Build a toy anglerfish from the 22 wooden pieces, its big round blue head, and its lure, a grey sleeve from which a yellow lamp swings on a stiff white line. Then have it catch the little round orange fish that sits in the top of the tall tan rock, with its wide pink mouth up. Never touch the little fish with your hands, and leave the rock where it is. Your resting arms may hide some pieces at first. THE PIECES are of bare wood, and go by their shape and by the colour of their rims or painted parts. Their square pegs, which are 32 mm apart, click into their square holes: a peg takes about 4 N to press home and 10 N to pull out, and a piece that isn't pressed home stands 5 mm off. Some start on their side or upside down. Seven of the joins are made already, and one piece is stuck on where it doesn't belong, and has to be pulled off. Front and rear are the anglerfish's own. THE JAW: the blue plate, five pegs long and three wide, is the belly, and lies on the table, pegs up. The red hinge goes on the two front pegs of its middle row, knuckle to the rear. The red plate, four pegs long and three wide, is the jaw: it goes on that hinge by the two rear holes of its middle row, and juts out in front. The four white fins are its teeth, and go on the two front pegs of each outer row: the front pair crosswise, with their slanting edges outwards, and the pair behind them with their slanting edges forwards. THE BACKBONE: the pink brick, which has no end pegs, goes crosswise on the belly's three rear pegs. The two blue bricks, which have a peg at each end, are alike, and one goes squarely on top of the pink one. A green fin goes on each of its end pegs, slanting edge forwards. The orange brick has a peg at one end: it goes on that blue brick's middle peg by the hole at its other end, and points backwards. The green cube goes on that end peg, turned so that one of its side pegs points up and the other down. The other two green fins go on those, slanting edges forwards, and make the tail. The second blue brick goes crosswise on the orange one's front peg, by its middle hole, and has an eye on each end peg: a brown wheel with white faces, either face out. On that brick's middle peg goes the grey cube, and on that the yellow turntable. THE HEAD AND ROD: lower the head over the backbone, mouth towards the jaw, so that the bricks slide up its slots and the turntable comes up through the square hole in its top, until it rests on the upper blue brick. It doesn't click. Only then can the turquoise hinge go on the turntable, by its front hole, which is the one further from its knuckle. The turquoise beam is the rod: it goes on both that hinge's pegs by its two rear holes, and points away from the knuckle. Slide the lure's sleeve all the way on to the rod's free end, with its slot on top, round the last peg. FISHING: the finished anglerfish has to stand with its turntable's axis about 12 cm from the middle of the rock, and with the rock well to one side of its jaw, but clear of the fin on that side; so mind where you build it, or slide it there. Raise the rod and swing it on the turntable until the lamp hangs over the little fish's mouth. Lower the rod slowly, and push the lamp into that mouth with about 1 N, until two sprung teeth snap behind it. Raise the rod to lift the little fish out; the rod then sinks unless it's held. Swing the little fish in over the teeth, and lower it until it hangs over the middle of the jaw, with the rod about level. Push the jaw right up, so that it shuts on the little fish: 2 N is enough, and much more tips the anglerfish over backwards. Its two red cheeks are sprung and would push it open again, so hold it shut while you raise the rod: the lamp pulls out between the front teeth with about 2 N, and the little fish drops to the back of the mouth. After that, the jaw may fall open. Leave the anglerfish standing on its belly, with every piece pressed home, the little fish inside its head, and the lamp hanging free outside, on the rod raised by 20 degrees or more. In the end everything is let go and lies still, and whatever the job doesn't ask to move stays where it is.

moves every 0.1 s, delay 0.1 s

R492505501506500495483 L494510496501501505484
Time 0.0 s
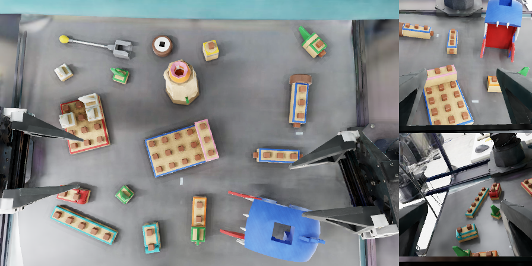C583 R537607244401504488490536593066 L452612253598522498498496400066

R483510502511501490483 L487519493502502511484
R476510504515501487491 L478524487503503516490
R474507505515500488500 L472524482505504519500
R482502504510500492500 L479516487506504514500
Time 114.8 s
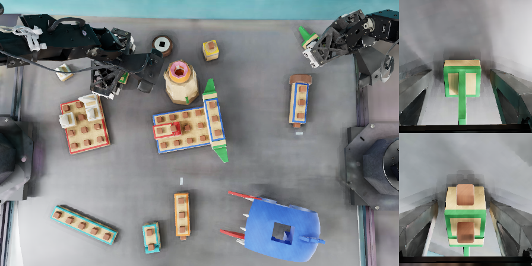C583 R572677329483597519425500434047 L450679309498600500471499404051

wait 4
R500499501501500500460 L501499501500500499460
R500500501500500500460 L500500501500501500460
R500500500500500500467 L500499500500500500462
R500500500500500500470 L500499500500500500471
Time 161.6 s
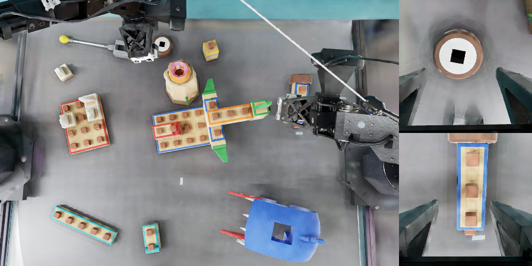C583 R559662287502594535600500494047 L473669327524597502505500400065

R508503501 L505499502
R508503501 L505498502
R508502502 L505498501
R508502502 L505498501
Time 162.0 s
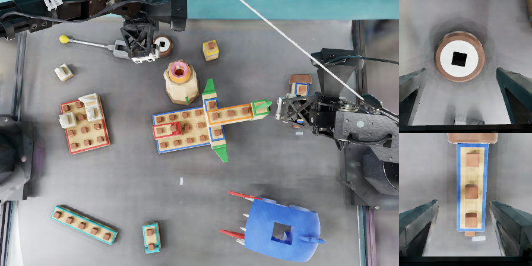C583 R559663287502594535600500494047 L473670328524597502505500400065

R506501502 L505498501
R503500500 L503498501
R502499500 L502499501
hold
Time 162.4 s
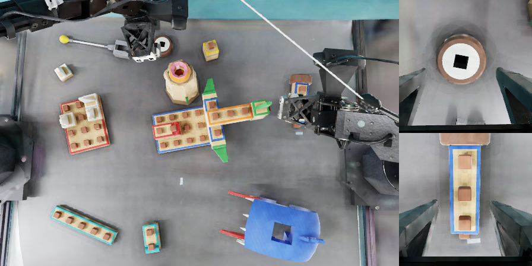C583 R560664288503594535600499493047 L474669328525597502506501400065

hold
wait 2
R500502500 L500502499
R500503501 L500503499499499499500
R500505502 L500505499
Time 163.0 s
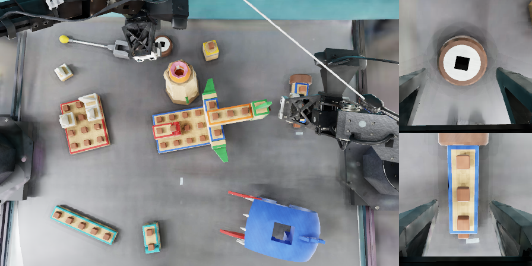C583 R561663288503594535600499493047 L474669328526597502506501400065

R500506502 L500507499
R501508502 L500508498
R501508502 L500508499
R500508503 L500508499
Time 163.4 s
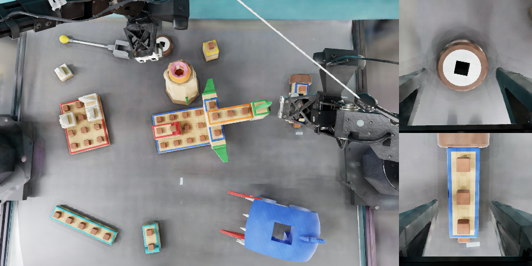C583 R561665288503594535600499493047 L475671328526596502506500400065

R500508503 L500508500
R500510504 L501508500
R500512504 L502508500
R500509503 L502505500
